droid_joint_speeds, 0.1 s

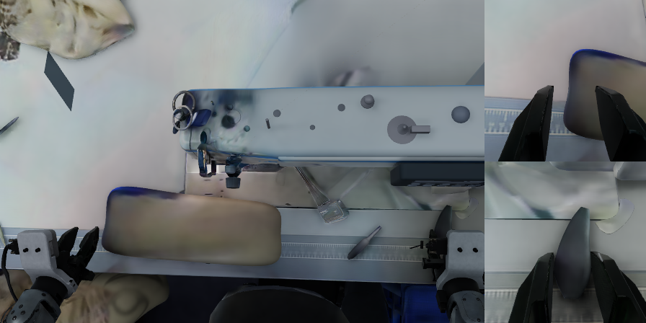R joints 22 -2 -17 -42 -4 48 32, 172 -232 10, 71 2 -70, 2 -100 0, 27. L joints 60 61 35 -14 -77 8 -23, 145 342 65, 75 -11 -65, 4 -98 21, 33. Camera 152 3 861, 15 11 -98, 5 -99 -10

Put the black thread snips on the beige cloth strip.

[-0.02, -0.09, -0.14, -0.60, 0.03, 0.66, 0.16, 0.75, 0.00, 0.00, 0.00, 0.00, 0.00, 0.00, 0.00, 0.59]
